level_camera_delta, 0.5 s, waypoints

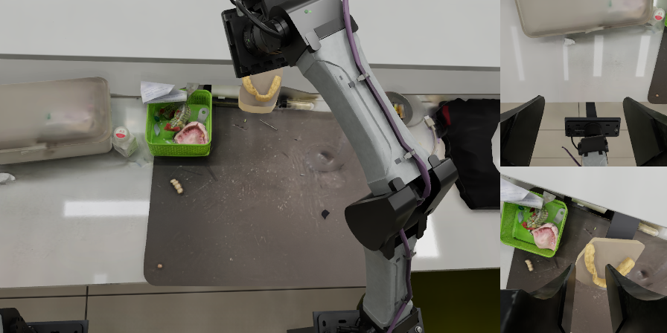R 60 612 434, -19 84 52, 94 0 34, 33. L -361 530 261, -1 87 49, 100 -2 4, 87. Camera 853, 9 92 37, 100 -10 0

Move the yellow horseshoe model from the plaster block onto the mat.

R500523501499499500499
